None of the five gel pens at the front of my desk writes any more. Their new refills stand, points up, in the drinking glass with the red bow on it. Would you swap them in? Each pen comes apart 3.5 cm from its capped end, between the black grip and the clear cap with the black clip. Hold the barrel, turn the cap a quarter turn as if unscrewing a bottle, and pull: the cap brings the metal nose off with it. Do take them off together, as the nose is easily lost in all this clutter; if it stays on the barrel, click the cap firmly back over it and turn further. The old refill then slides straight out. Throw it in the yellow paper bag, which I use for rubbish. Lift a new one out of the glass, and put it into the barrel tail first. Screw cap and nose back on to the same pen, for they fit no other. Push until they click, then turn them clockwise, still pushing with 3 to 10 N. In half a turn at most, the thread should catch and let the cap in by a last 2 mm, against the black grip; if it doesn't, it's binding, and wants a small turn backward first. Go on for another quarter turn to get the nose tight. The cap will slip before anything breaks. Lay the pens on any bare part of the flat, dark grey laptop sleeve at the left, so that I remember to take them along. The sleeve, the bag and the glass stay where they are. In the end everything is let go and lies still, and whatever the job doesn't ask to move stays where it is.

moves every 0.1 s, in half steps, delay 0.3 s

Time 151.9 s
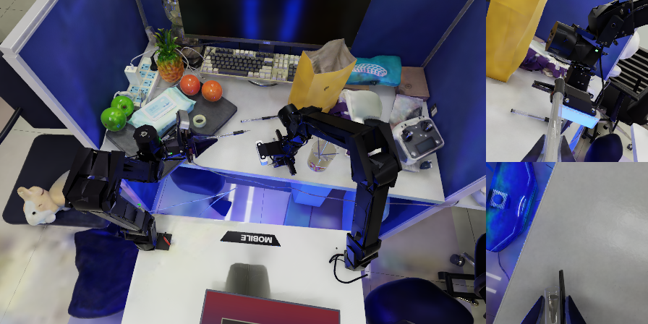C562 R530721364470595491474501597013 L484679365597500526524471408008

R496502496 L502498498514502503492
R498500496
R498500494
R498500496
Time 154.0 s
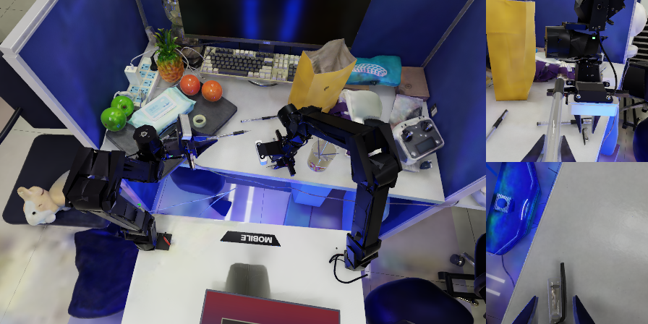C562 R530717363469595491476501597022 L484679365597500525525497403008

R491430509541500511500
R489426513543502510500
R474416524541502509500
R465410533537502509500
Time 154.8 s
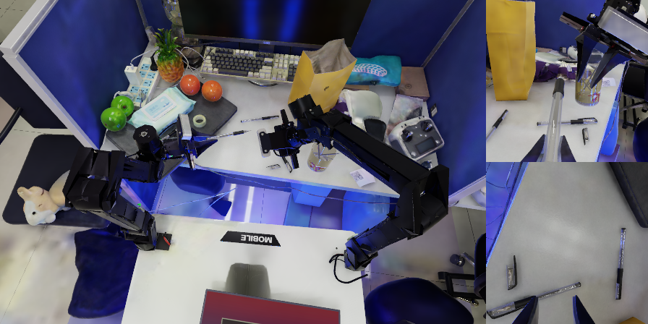C562 R523685369455583533478454586022 L484679365597500525525497403008

R468500499
R474496502
R480494506
R484496505
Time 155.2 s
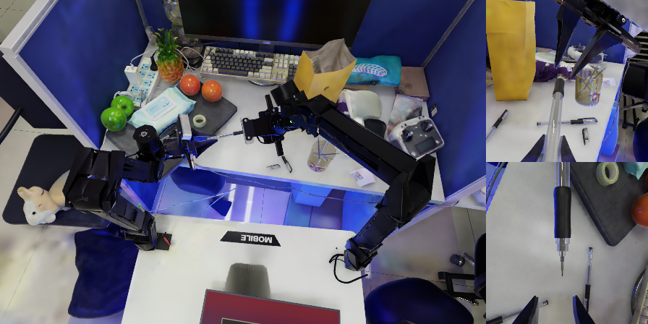C562 R512680372456583534477453585022 L484679365597500525525497403008

R486498503
R486498501
R486498503
R484498503
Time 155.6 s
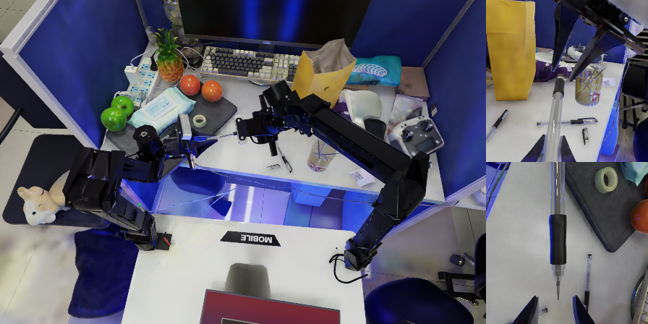C562 R509680372456583534478453585022 L484679365597500525525497403008

R486498503
R492498505
R499498506
R501498508
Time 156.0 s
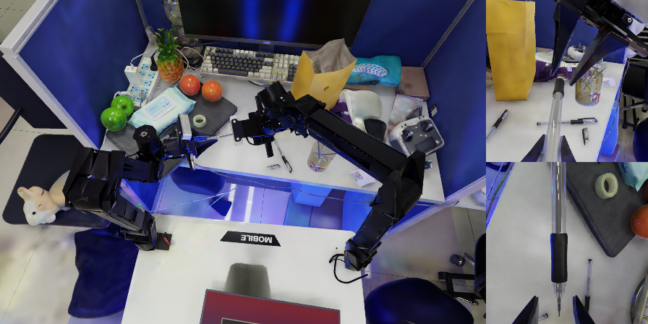C562 R506680371456583534477453585022 L484679365597500525525497403008

R501498508
R500498506
R498498504
hold
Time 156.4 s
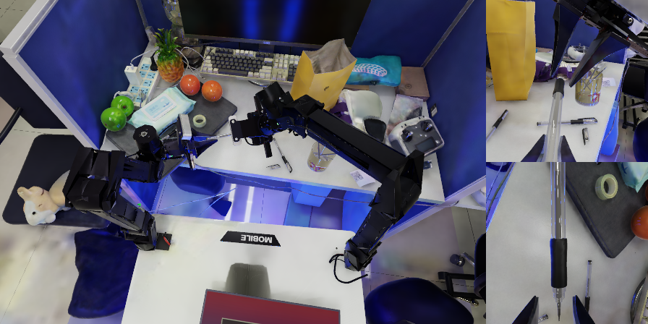C562 R506680371456583535478453585022 L484679365597500525525497403008

hold
hold
hold
R500500500500500500477
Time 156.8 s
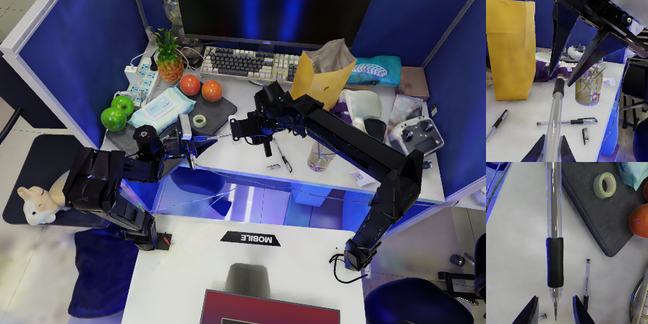C562 R506680372457583535478452585022 L484679365597500525525497403008

R500500500500500500477
R500500500500500500489
hold
hold
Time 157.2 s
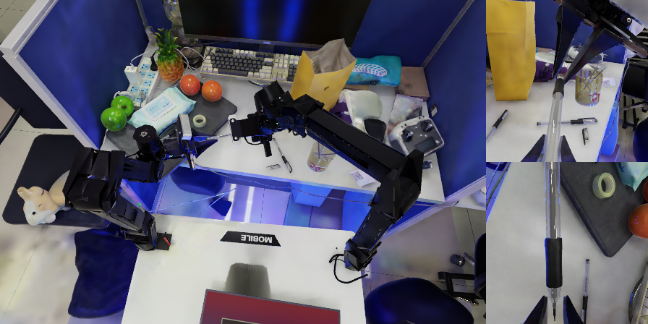C562 R506680372456583536478452585002 L484679365597500525525497403008

hold
R520500504
R539502511
R563502515
R574500518
R572500516
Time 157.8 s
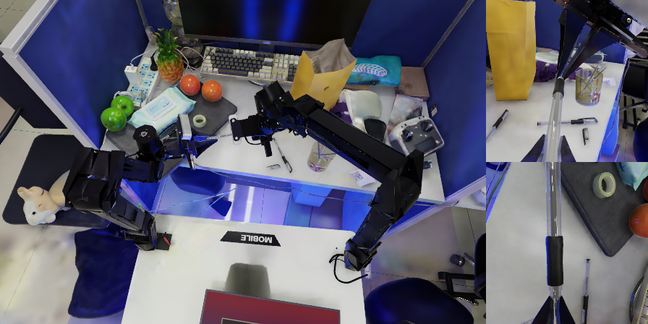C562 R508680372456583535479452585002 L483679365597500525525497403008

R569500514
R573500512
R573500512
R571500512
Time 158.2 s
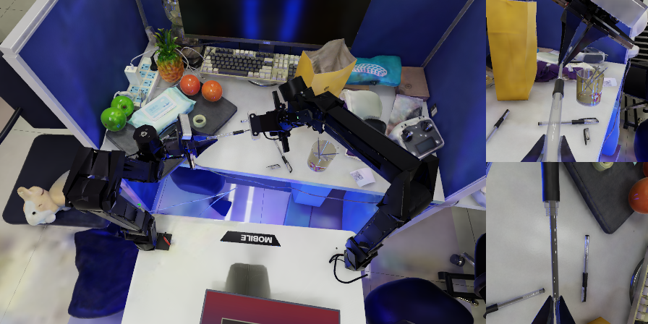C562 R520680376456583536479452585002 L483679366597500525525497403008

R571502512
R569502510
R561474507509492489498
R553442506522488480498
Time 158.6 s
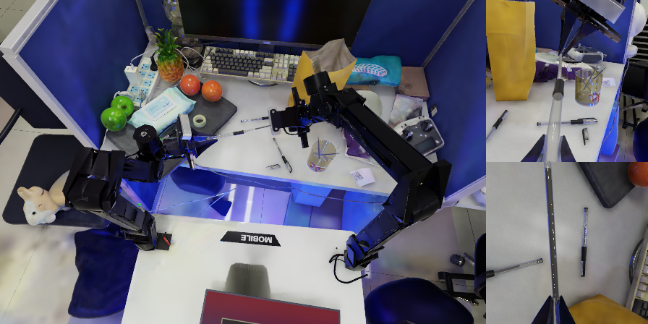C562 R534680380457582536480452585002 L484679365597500525525497403008

R553420510532486473498
R557422511532488471498
R561428511530490469498
R559428511529488467498
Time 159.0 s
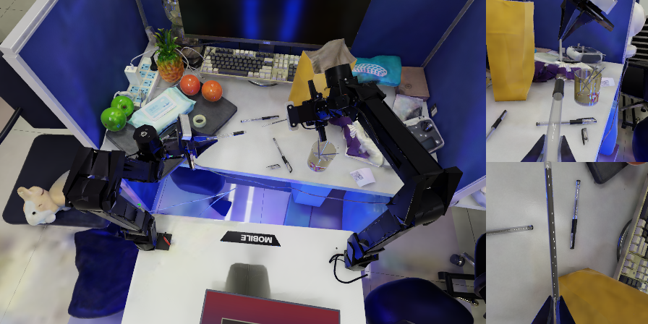C562 R545673384461582543474446580002 L484679365597500524524497403008

R559426513531488467498
R559426513531488467498
R559426513532488469498
R557426513532488469498
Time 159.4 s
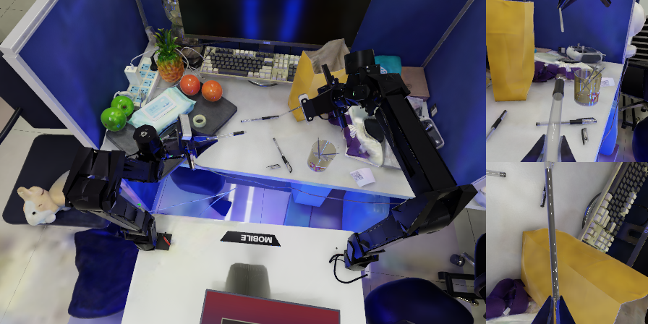C562 R556658388472577557458436565002 L484679365597500524524497403008

R552428522534488469498
R549428530533488467498
R542432543535488467498
R536438551534488469498
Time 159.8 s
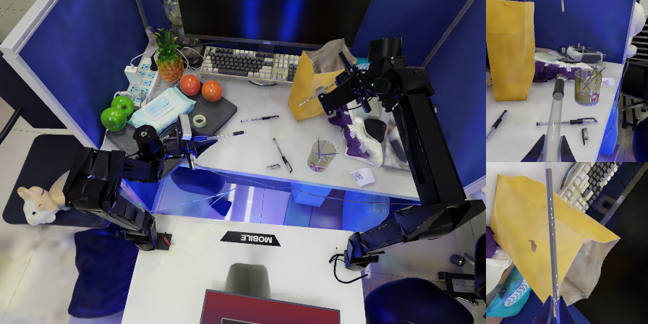C562 R568643392482567572441434546002 L484679365597500525525497403008

R527452562532490469498
R520458569532490471498
R510470553524492478498
R507476556521494482498
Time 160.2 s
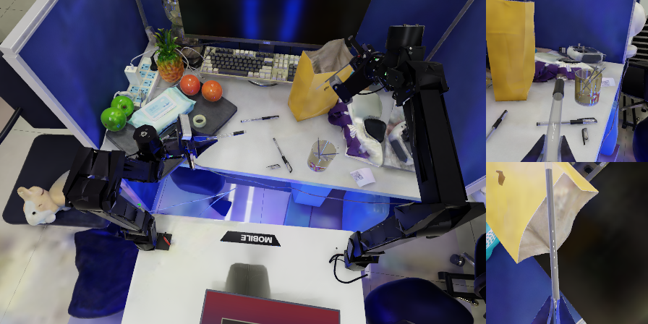C562 R575631402487553584427438528002 L484679365597500525525497403008

R503480558519494482498
R501484558519496484498
R502488546515496487498
R503484532513498489498
